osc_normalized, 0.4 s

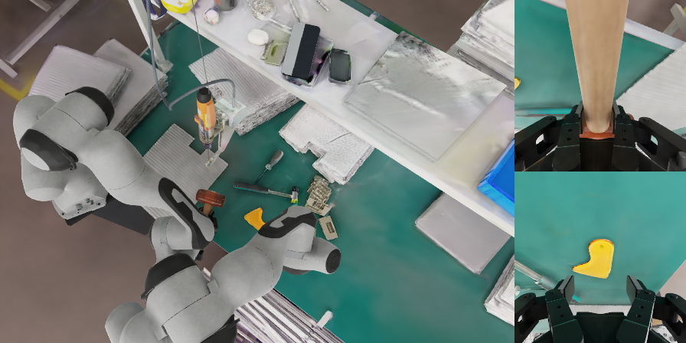R 458 -208 75, -21 58 -78, -94 -33 1, 60. L 302 -33 71, 53 43 -73, -64 77 -1, 28. Camera 325 -323 1369, 16 23 -96, 83 -56 0

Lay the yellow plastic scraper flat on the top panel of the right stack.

[-0.039, 0.067, -0.180, 0.001, 0.003, 0.001, -0.41, 0.066, 0.171, 0.171, -0.010, -0.016, -0.048, 0.99]
